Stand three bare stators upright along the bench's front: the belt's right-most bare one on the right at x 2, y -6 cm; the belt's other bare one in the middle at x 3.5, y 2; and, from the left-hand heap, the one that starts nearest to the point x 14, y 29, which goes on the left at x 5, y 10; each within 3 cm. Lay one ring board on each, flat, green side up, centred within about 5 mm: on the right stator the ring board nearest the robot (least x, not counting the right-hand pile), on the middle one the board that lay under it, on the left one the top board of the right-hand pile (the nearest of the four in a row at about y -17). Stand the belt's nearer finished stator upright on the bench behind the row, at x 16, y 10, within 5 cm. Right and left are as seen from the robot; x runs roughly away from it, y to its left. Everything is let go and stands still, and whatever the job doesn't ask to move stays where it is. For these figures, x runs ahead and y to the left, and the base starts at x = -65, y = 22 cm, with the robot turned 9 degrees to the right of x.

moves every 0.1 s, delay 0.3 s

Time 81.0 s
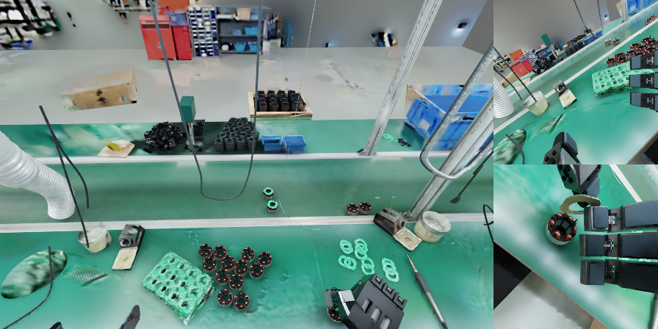C541 R570686315477595522403479486000e592638222 L398668293470535589595503531114e349606200 E500541

Re504503504
R500502500
R500503499
R500503500
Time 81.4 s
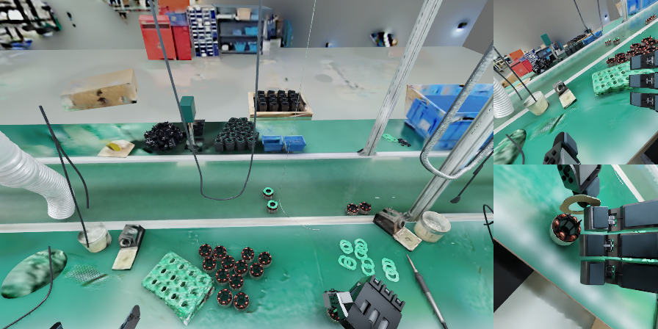C541 R569687314476594522403479486000e592638223 L398668293470535589595503531114e349606200 E500541

R500503500
hold
R500502500
R500502500
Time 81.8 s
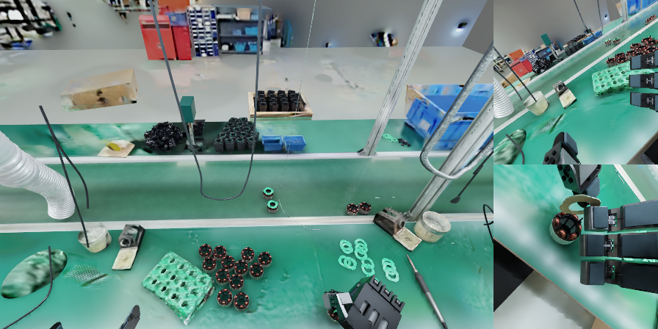C541 R570688314476595522403479486000e592638224 L398668293470535589595503531114e349606200 E500541

R500502500
R500503500
R500502500
hold
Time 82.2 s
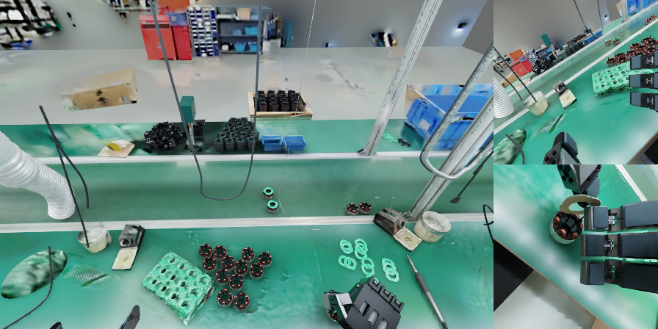C541 R570689314476595522403479486000e592639224 L398668293470535589595503531114e349606200 E500541

hold
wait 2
R500499500501500500530
R500498500501500500530
R500497499500500500510
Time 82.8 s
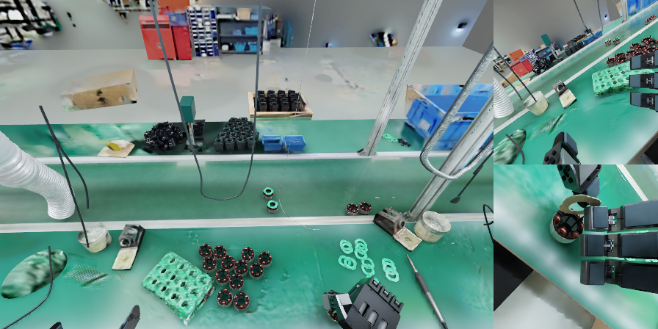C541 R570690314476595522403479486000e592639224 L398668293470535589595503531114e349606200 E500541

R500496499
R501495499
R503496498
R503497497
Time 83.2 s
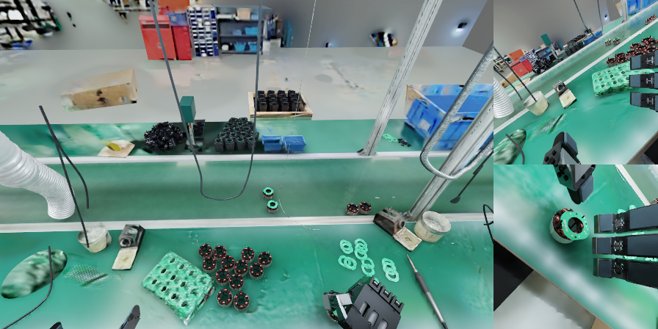C541 R570689314476595522403479486031e592639224 L398668293470535589595503531114e349606200 E500541

R503498497
R501499499
hold
hold
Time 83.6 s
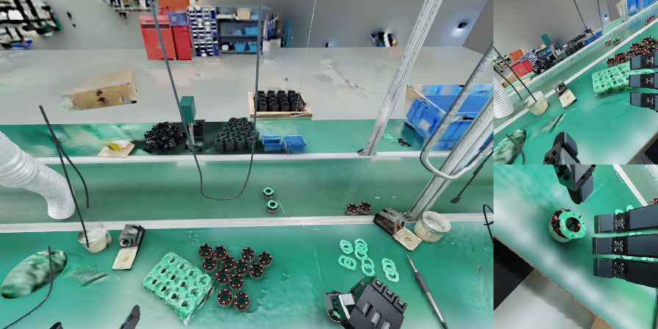C541 R571687313476594523403479487031e593638223 L398668293470535589595503531114e349606200 E500541

hold
R500497502500500500527
R500494505500500500527
R500496503500500500507
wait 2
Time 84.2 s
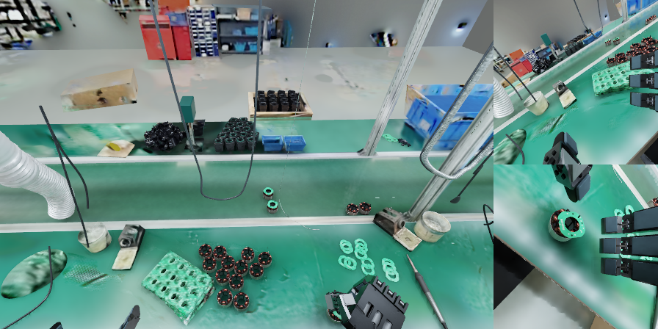C541 R571686314476595522403479487054e593638223 L398668293470535589595503531114e349606200 E500541

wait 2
R502500502500498499500e506501500
R508501507500493496500e519503500
R514501512500486492500e537504500
R518500514500479488500e553503500
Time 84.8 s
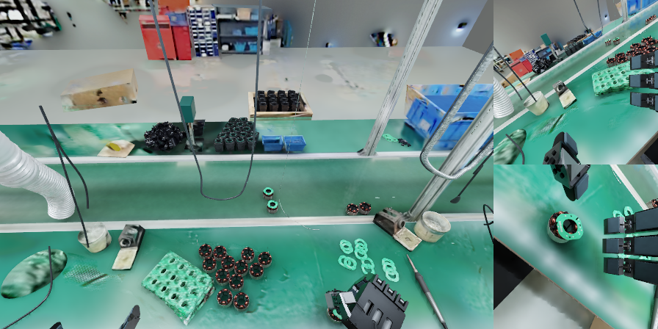C541 R571686314477595522403479486057e595638223 L398668293470535589595503531114e349606200 E500541

R518499512499474484500e565499501
R516498507498471481500e571493504
R512496499497469480500e572486505
R509496491497468479500e572479507
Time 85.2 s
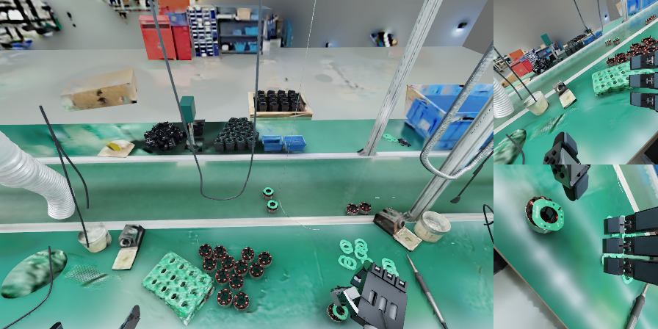C541 R577686319485597517407492463057e611639223 L398668293470535589595503531114e349607200 E500541

R508498485497471479500e564476510
R504499481497474481500e553475510
R503499483497480486500e539479508
R502500488498487491500e524485505
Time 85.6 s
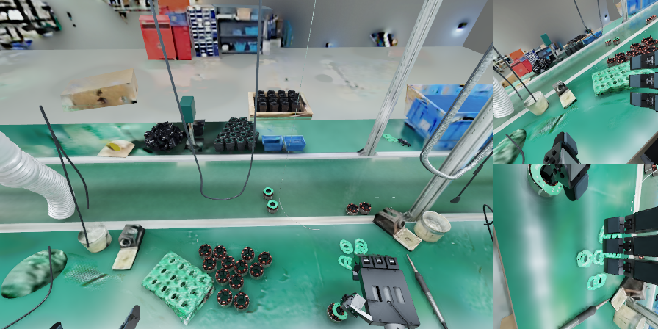C541 R581684318509599511434514426057e640633225 L398668293470535589595503531114e349607200 E500541

R501500495499495497500e509494502
hold
hold
hold
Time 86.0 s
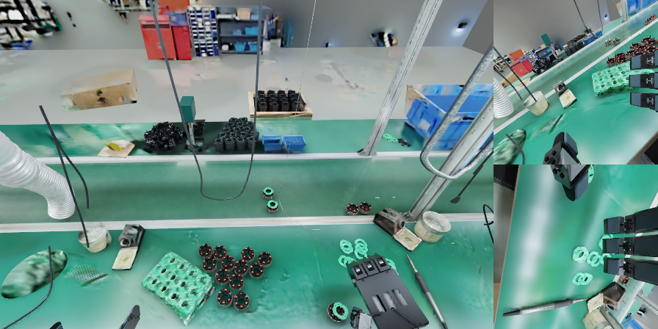C541 R582684313524596512458521412057e655626228 L398668293470535589595503531114e349607200 E500541

hold
R500502500
R500503500
R500503500
R500502500
R500502500
R500503500
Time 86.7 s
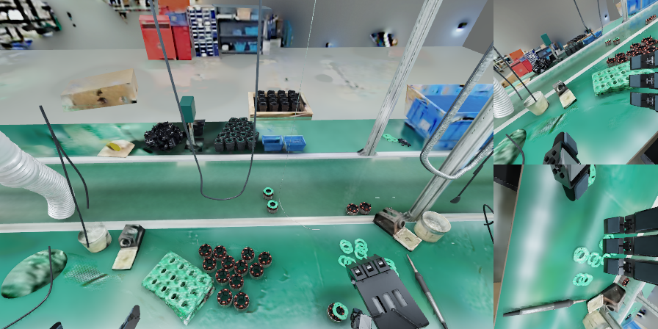C541 R582684312523597511459521411057e655625228 L398668293470535589595503531114e349607200 E500541

R500503500
R500503501
R500502501
R500502500
